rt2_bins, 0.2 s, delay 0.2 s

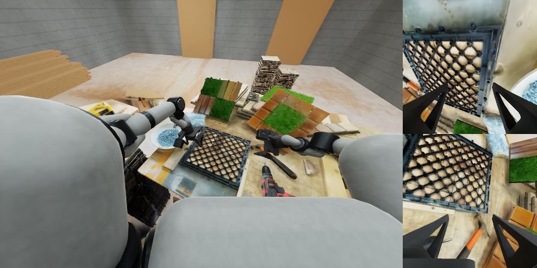R 448 -225 117, 44 48 -76, 90 -26 35, 89. L 487 100 77, -14 -28 -95, 42 85 -31, 89. Base. Camera 68 62 597, 69 0 -72, 0 -100 0

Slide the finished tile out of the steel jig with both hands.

0 117 146 125 112 122 169 0 128 128 128 128 128 128 2 128 128 128
